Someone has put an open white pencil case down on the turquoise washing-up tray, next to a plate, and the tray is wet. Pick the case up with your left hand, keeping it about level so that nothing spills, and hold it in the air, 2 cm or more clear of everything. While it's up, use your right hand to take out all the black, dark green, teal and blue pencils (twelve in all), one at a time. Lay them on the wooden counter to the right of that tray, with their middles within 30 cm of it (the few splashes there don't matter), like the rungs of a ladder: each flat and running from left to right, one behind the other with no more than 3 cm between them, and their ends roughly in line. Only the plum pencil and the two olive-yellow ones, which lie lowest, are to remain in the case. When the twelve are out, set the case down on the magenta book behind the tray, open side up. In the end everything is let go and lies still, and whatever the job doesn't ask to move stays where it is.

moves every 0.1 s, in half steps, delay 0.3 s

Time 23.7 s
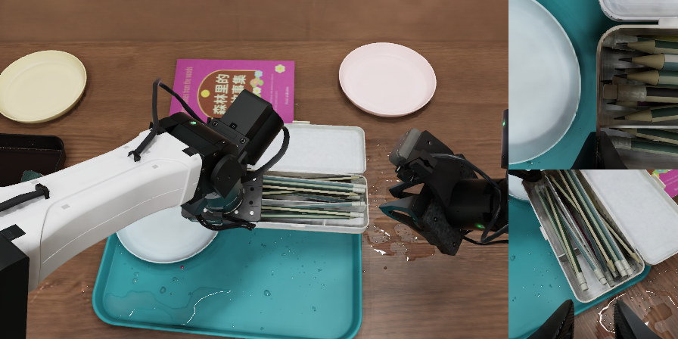C559 R539643322441571538553498585027 L486661330501596527600501491002

R467510514490458473500 L498508494
R471510512490460475500 L500502496
R475510512492464479500
R481508511495470482500
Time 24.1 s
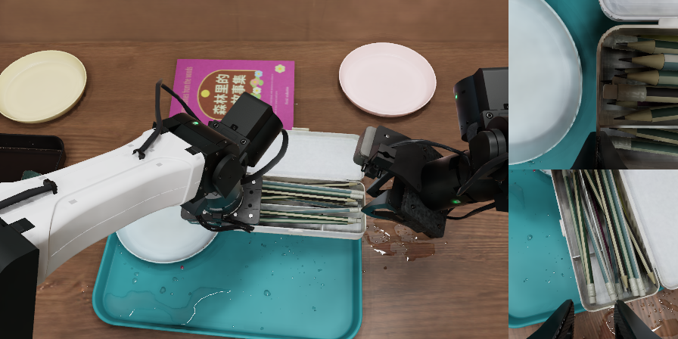C559 R533645322445581518533501595027 L486663329501597524599502490002

R483506511499480488500
R483506511502488494500
R482506507502494496500
R481506507
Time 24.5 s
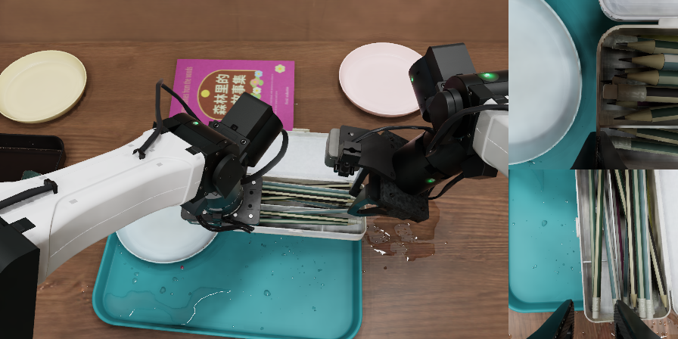C559 R528646323452587503516505599027 L486663329501597524599502490002

R479506508
R485504509
R491504509
R495504508
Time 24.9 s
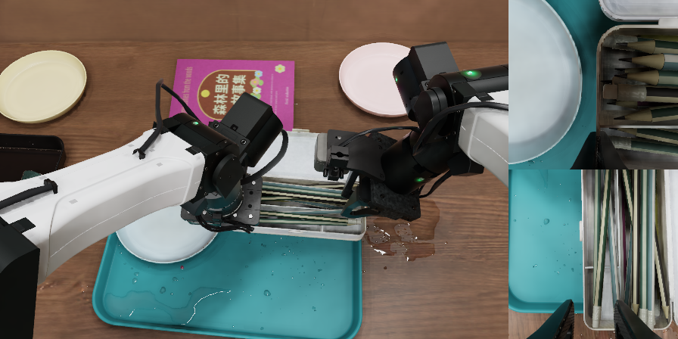C559 R526647322454589502512504599027 L486663329501597524599502490002

R495504508
R493502509
R493502509
R495500508
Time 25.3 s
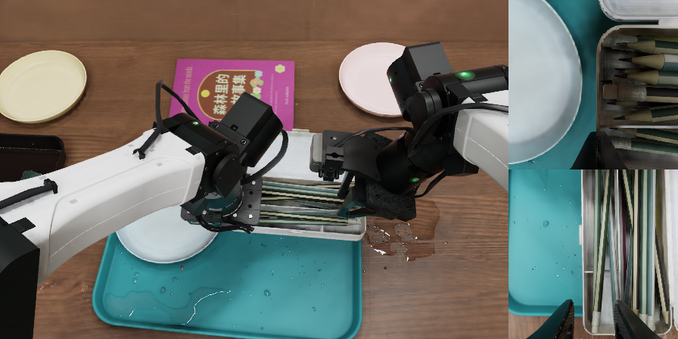C559 R525647323454589502512504599027 L486663329501597524599502490002

R496498506
R498498504
hold
hold
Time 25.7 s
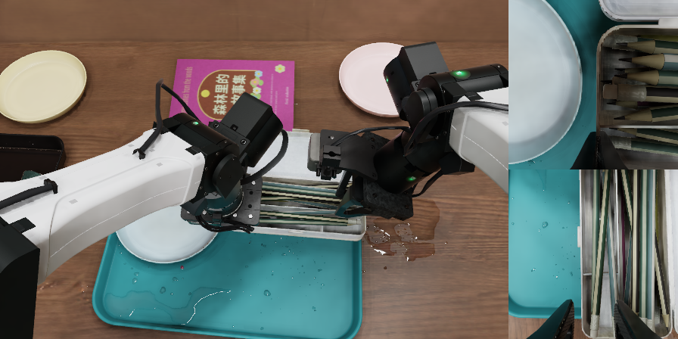C559 R525648323454589501512505599027 L486663329500597524599502490002

hold
R495504510516500501485
R487506519532502500485
R488514507536504497492
R492514495536506493500
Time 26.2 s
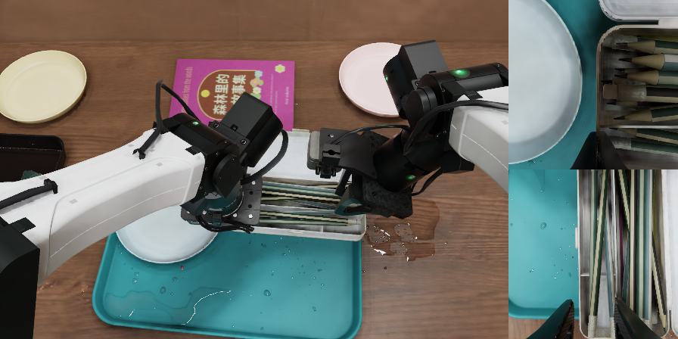C559 R525648324454589502512504599027 L486663329500597524599502490002

R494516496538506493500
R494522494536508493500
R495528490535508491500
R495530488535510491500
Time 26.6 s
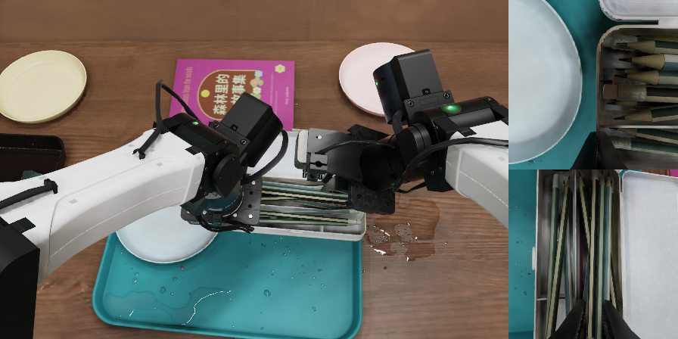C559 R520648331453584527512476596011 L486663329500597524599502490002

R497534484519508493500
R501538484503508492500
R501536488498508494500
R501536488496506496500
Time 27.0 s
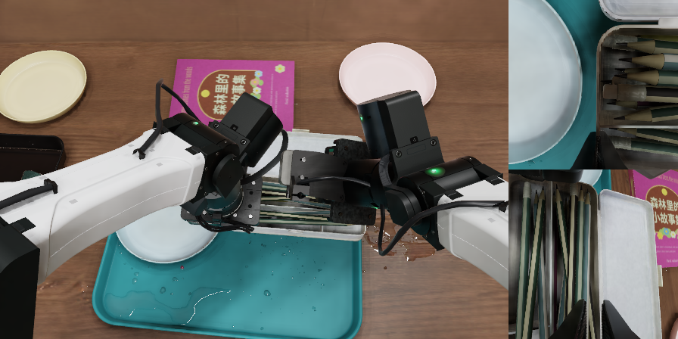C559 R516650333454575548513452587011 L486663329500597524599502490002

R503542484494506494500
R505544484492504495500
R503542486494504494500
R505542486492504497500
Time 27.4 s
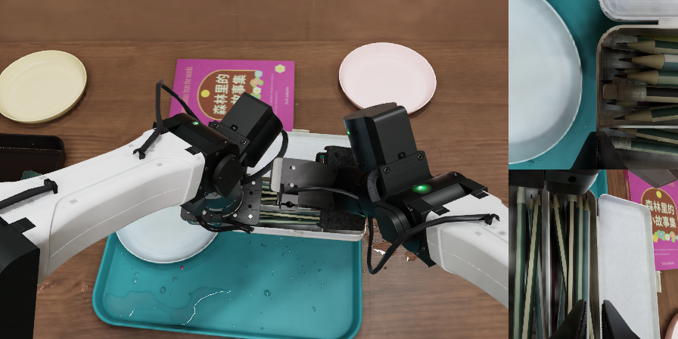C559 R513651334455573551514449585011 L486664329500597524599502490002

R507538483492504497500
R511532481492502497500
R511528481494502496500
R511526483494502496500
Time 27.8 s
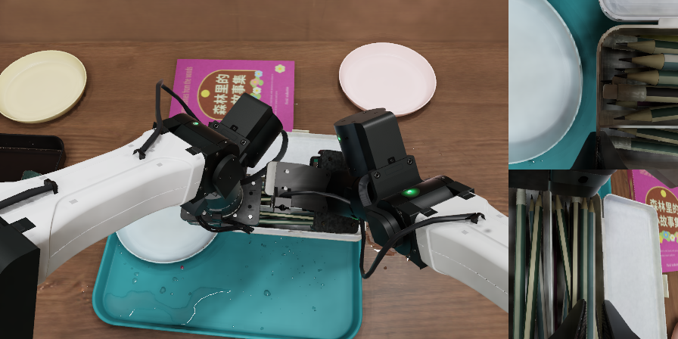C559 R512654334456574551514449585011 L486664329500597524599502490002

R511526483494502496500
R511526483494502496500
R509520485496502496500
R507510491
R504502498
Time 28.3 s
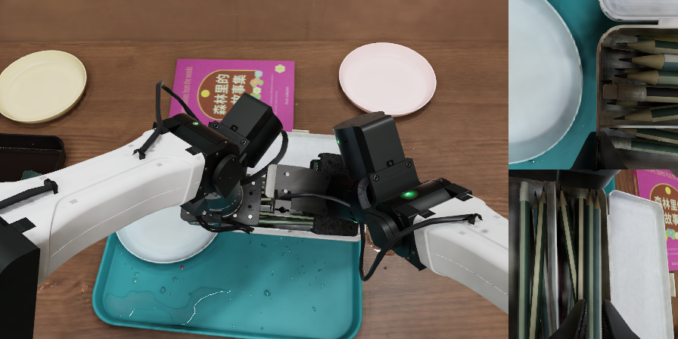C559 R512656333456574550514451586011 L486664329500597524599502490002

hold
hold
hold
R498502504
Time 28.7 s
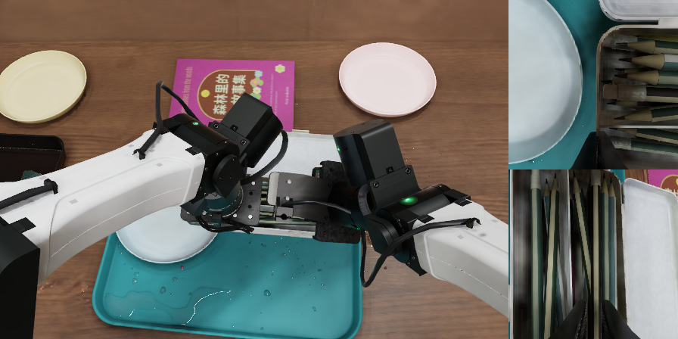C559 R513658332458576549514452586011 L486664329500597523599502490002

R497504508
R497506508
R497514508
R497516510
R497516510
R497514508
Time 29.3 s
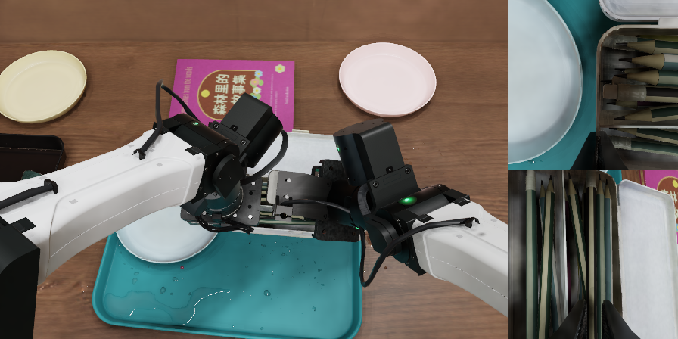C559 R513658333457575550515451586011 L486664329500597523599502490002

R496510506
R498506504
R498504504
R498504504
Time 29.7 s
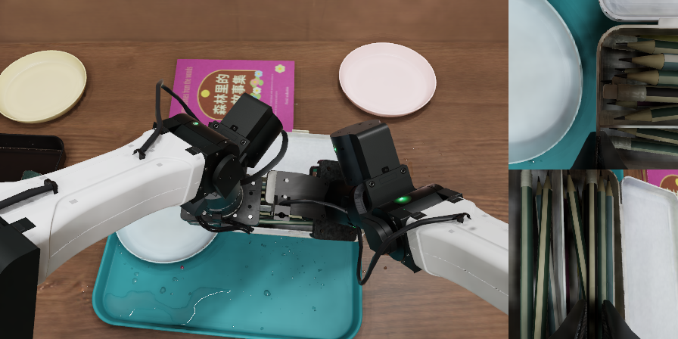C559 R513660334457575550515451586011 L486664329500597523599502490002

R498504504
R498502504
R498498504
R498498504
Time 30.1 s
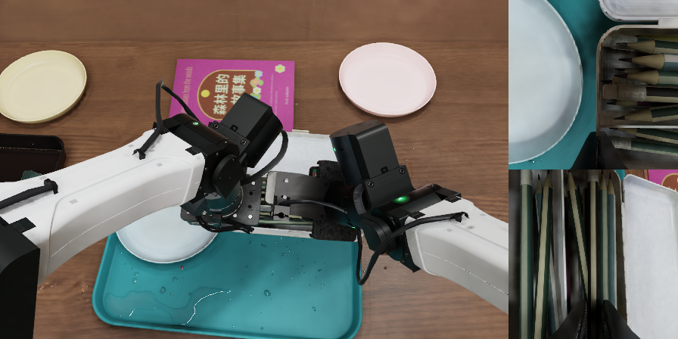C559 R513660334458576550515451586011 L486664329500597523599502490002

R498496504
R498496504
R498496504
R498494504
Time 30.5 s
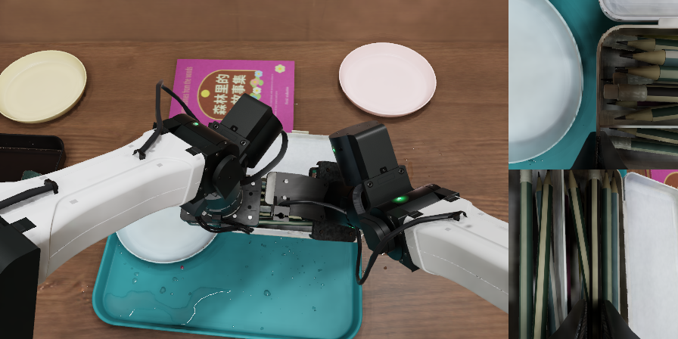C559 R513661334458576549514452586011 L485664329500597523599502490002

R498492504
R498492504
R498492504
R498496502
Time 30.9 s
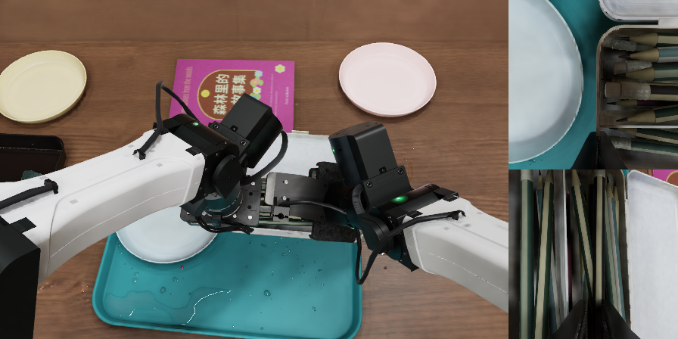C559 R513661334458576549514452587011 L485664329500597523599502490002

hold
hold
hold
hold
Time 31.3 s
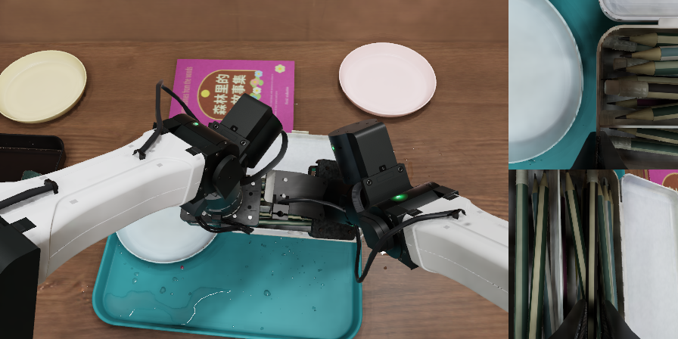C559 R512660334458576550515451586011 L485664329500597523599502490002

R502500498
R502504496
R502504496
R502504496
R502504496
R502504496
R502504496
R502504496
R502506496
R502506494
R502506494
R502506494
R502504496
hold
